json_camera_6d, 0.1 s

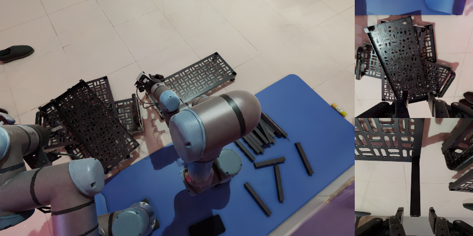R -164 -208 948, -45 -48 75, -85 47 -21, 45. L -423 55 609, -25 0 97, -86 45 -22, 36. Camera 1003, 0 -40 -92
{"right": {"position": [-0.164, -0.208, 0.948], "rotation": [0.254, 0.739, 0.624, -0.854, 0.474, -0.215], "gripper": 0.045}, "left": {"position": [-0.423, 0.055, 0.609], "rotation": [0.436, 0.894, 0.109, -0.865, 0.449, -0.224], "gripper": 0.036}}

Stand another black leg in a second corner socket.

{"right": {"position": [-0.159, -0.209, 0.951], "rotation": [0.261, 0.743, 0.616, -0.858, 0.471, -0.205], "gripper": 0.046}, "left": {"position": [-0.423, 0.055, 0.609], "rotation": [0.436, 0.894, 0.109, -0.865, 0.449, -0.224], "gripper": 0.036}}
